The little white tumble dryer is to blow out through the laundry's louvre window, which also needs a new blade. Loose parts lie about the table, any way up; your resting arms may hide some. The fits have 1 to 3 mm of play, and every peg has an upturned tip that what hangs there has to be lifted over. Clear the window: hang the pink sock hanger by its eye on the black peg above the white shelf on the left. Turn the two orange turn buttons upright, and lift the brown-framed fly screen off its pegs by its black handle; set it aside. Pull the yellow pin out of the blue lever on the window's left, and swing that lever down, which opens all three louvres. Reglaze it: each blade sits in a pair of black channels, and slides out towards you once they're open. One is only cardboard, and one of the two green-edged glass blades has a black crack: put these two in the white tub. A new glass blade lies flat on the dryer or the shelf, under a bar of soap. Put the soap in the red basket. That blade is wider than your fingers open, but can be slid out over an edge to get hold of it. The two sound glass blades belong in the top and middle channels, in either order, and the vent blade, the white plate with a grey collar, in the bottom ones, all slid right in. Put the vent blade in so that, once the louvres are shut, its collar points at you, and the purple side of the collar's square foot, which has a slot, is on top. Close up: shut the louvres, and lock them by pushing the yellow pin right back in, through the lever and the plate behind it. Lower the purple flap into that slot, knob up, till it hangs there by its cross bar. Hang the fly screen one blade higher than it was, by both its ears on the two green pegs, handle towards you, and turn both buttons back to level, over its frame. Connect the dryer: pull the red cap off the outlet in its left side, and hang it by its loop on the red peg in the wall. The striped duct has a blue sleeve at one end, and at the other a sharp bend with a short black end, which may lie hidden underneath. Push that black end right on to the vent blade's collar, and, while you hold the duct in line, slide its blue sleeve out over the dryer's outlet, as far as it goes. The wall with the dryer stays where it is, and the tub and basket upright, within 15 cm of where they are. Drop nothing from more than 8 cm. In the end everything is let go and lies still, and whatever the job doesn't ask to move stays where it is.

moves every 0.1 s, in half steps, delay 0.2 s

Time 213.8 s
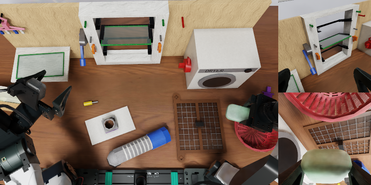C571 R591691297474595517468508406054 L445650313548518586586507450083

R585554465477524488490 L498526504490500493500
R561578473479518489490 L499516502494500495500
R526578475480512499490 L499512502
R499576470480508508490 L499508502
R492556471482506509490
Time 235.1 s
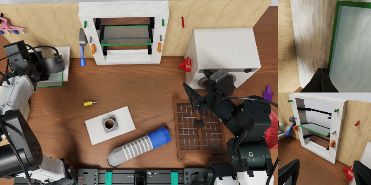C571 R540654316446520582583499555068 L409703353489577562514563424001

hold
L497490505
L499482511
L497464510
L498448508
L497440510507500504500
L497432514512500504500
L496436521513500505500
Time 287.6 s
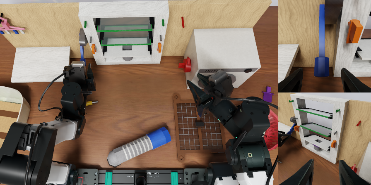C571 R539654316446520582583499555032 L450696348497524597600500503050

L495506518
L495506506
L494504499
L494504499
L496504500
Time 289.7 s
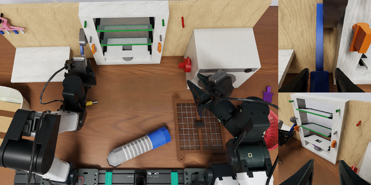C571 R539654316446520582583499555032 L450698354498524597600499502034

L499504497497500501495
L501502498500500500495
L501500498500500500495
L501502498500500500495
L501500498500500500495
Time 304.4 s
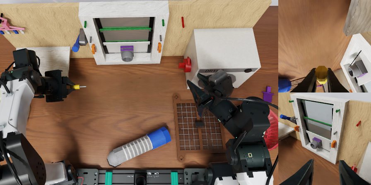C571 R539654316446520582583499555032 L441697329544584532493468594014

L448426620550506498490
L448424608551510506490
L466430586546510512490
L480438571542510515490
L501452543529508510490
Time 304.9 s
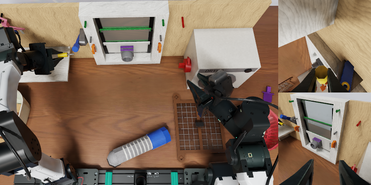C571 R539654316446520582583499555032 L431686354546569555491442581014

L511464526517506506490
L513472513510504503490
L510474512510504503490
L501474512510502503490
L499476511508502502490
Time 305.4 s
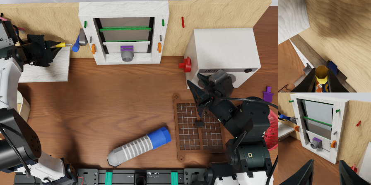C571 R539654316446520582583499555032 L431682360545564562496432574014

L500476509508502502490
L500476509508502502490
L498476508508502502490
L499480506505502503490
L500486504
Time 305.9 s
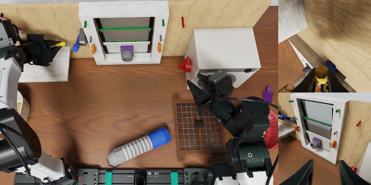C571 R539654316446520582583499555032 L431681360545564562496432573014

L502492501
L504498497
hold
hold
hold
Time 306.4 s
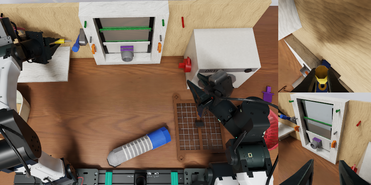C571 R539654316446520582583499555032 L431679361545563564497430571014

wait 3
L507496499
L514496498
L520496497
L518494496
L510494494
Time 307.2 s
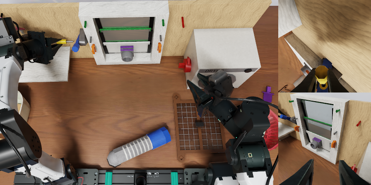C571 R539654316446520582583499555032 L433679361546563562499430572014

L501498494500494500490
L496502494500492500490
L495506493498492499490
L496508491496492500490
L496508491497494501490
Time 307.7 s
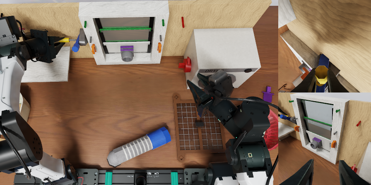C571 R539654316446520582583499555032 L435677362547562563499429570014

L496506494
L497504496
hold
hold
hold
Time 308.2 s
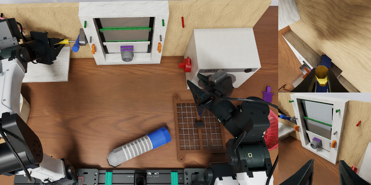C571 R539654316446520582583499555032 L435678361545563564498430571014

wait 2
L502498501
L504500500
L509500500
L513500500
L515498501
L515500501
L511500501
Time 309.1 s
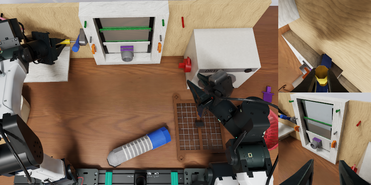C571 R539654316446520582583499555032 L436678361545563564498429571014

L511500501
L506500501
hold
hold
hold
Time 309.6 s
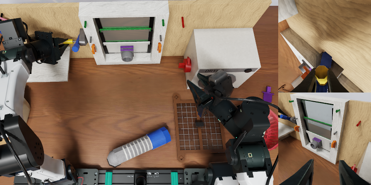C571 R539654316446520582583499555032 L438678361545563564498429571014

L504500500
L512500499
L518498500
L522498500
L520500501
L518500500
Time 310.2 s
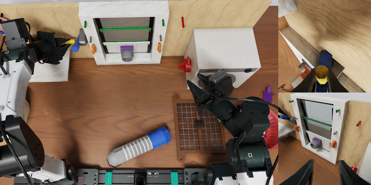C571 R539654316446520582583499555032 L440678361545563564498429571014

L509500500
L507500499
L509500500
L509500500
L509500500
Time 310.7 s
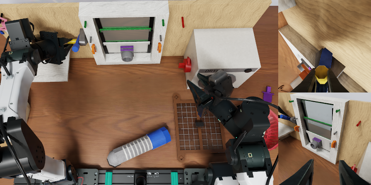C571 R539654316446520582583499555032 L442678361543563564498430571014

L509500500
L507500499
L507500499
L507500499
L507500499
L507500499
L507500499
L507500499
L507500499499502497534
L507498499499502497534
L500500500501500498523
L479502503
L475504501498492504500
L479504501498494504500
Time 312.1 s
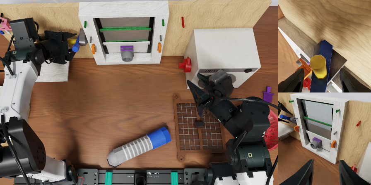C571 R539654316446520582583499555032 L446678361547562563499429571047

L479502501498494504500
L484502501
L490502502
L495500502
L496498503
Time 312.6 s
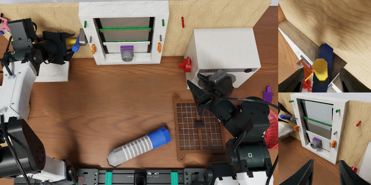C571 R539654316446520582583499555032 L444678361546562563498430571047

L497498501
L499496502
L499496502
L499496502
L499496502
L501496503
L501496503
L501496503
R518506505492506498522 L493486492
R534512508485510495522 L485476481
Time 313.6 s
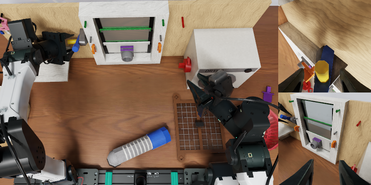C571 R539654316446520582583499555032 L444679360545563563497430572047

R575520511467524490510 L474456462506504501500
R606520511457532487500 L471434452513508505500
R630522505454538490500 L481420445532522516500
R637528500454540493500 L494420445546534528500
R636536497458538494500 L507430429565552549500
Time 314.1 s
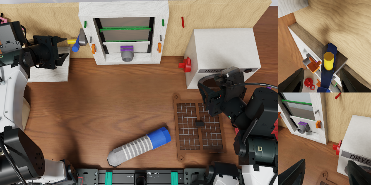C571 R554662316463544581592510537053 L438674354543564563498431572047

R637542495461538494500 L516450412574562562500
R638552498462538492500 L521462405582566577500
R642560498459538488500 L527466406588568587500
R644566503457536487500 L534476407589566594500
R647568507454534484500 L535486408589562599500
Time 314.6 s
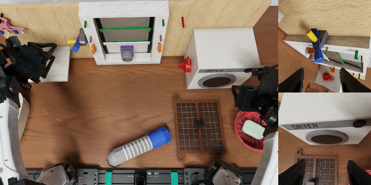C571 R584674316487573568598518500053 L437657339543547577542414529047

R645570515452528485500 L539498414586556600500
R645570524450526484500 L538506421584552601500
R638570538446518486500 L535514435572544588500
R629570547445512490500 L531520448559536577500
R609566551450506493500 L524522465542528555500
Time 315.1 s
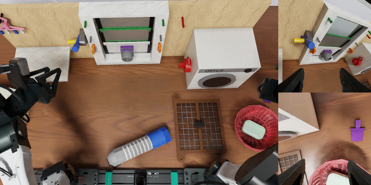C571 R612690321502592540597509476053 L441652320544527585586460468047

R592562553454500494500 L519524476529522540500
R566550542461498498500 L513522488516516522500
R547544540469494500500 L512522495506512510500
R528548530474494503500 L507520499501508503500
R520556526478492504500 L507522499498506499500
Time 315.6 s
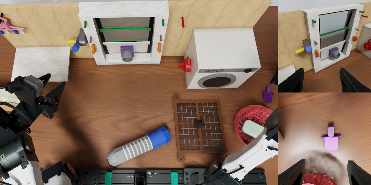C571 R631704331501600507596501471053 L444652314547520586588499452047

R511552514483494503500 L507522499497506496500
R505546507490494502500 L506522501496506496500
R501522503496496500500 L504516500497504496500
R501510503 L504510500
R501508503 L502508501
